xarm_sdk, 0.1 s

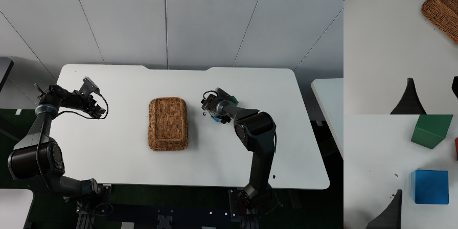R 404 -228 60, 31 -29 -90, -67 -74 1, 86. L 337 314 211, 35 -32 -88, -69 -72 -1, 56. Camera -104 -11 970, 48 1 -88, 3 -100 0
right.set_servo_cartesian([403.9, -228.5, 59.9, 179.4, -25.4, -41.9])
right.set_gripper_position(747)
left.set_servo_cartesian([336.8, 313.8, 210.8, -179.3, -28.2, -44.0])
left.set_gripper_position(488)

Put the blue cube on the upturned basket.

right.set_servo_cartesian([411.4, -237.7, 34.7, 180.6, -25.0, -42.7])
right.set_gripper_position(735)
left.set_servo_cartesian([336.8, 313.8, 210.8, -179.3, -28.1, -44.1])
left.set_gripper_position(489)
